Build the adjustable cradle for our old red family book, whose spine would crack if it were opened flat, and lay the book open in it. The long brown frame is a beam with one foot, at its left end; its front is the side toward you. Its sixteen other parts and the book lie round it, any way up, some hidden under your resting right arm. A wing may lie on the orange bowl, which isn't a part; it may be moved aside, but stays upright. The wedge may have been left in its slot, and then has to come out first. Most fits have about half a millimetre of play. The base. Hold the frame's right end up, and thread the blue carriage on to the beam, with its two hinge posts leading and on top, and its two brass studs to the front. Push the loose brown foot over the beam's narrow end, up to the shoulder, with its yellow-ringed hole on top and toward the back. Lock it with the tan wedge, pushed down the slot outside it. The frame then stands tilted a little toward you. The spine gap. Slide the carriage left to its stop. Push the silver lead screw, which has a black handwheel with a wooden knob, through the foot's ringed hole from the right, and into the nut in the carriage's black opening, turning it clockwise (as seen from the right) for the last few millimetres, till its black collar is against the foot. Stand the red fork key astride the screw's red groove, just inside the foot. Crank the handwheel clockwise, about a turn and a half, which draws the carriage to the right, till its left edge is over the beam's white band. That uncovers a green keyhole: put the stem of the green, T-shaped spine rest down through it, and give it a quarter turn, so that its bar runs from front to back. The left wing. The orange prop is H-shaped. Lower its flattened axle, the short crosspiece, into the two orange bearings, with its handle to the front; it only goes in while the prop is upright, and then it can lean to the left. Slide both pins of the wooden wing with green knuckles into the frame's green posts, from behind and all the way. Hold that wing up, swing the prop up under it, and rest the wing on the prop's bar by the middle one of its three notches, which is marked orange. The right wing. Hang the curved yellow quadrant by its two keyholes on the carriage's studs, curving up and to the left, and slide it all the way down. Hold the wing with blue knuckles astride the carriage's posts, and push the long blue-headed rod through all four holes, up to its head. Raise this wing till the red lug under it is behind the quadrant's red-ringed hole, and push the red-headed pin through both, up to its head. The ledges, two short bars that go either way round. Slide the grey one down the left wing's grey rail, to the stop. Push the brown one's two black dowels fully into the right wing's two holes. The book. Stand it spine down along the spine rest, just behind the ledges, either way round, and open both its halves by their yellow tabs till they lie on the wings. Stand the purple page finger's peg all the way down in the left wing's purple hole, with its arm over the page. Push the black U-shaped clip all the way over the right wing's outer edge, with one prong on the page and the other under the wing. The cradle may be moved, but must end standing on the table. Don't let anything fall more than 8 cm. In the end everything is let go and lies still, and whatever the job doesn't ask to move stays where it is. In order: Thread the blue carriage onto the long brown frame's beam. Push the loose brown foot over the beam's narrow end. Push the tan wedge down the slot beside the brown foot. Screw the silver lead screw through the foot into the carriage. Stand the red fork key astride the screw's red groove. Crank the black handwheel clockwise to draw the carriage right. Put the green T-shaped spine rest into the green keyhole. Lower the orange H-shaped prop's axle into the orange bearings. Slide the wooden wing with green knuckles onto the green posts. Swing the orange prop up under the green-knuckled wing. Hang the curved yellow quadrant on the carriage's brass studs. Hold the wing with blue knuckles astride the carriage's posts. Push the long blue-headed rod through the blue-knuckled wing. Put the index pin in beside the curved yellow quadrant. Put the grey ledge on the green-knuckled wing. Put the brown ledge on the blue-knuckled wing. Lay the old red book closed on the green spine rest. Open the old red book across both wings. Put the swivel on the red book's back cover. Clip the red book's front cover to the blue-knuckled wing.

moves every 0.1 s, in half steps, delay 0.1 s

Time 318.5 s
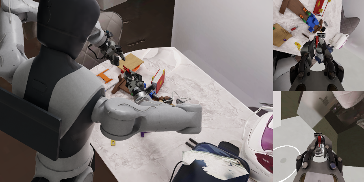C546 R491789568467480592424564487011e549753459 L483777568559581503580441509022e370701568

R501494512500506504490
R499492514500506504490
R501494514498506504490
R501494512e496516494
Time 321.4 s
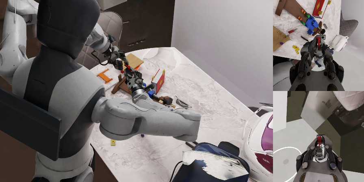C546 R492787572473480594421561491011e547760456 L488783567560579508579439509022e375704570

L500502502500500500478
L498502502500500500490
hold
hold
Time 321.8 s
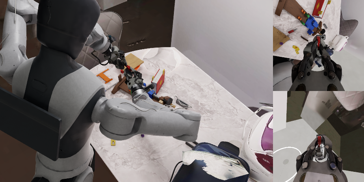C546 R492788572473480594421561490011e547760456 L488783567561579508579439508004e375704570

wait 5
R500500500500500500518
R502498500502500500518
R502498500502500500514
L504496498
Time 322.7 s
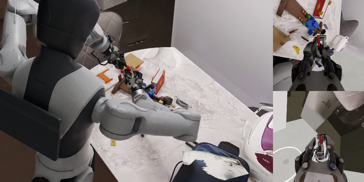C546 R492788572473480594421561491026e547760456 L487784568560580508579439509004e375704570

L504496498
L504498498
L504498498
L504498498
L504496498
L502496498
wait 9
R505506476500500500512
